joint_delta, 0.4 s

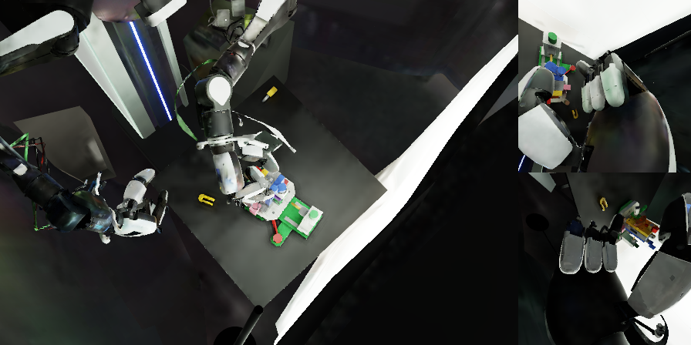R joints -15 -29 66 34 -51 -26, 326 -259 177, 1 99 -14, -55 12 83, 55, tips 35 114 71, 39 35 78, 22 74 5, 36 74 -9, 47 74 -25. L joints -4 -102 71 51 49 76, 529 -72 264, 36 35 -86, 61 -79 -7, 36, tips 43 -104 76, 42 -40 78, 28 -73 16, 41 -70 3, 56 -67 -11. Camera 691 -271 1244, -19 19 -96, 70 71 0

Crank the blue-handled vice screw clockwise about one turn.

R500500500500500500505t500499500i500500500 L539484502538503515498t500500500i500499500
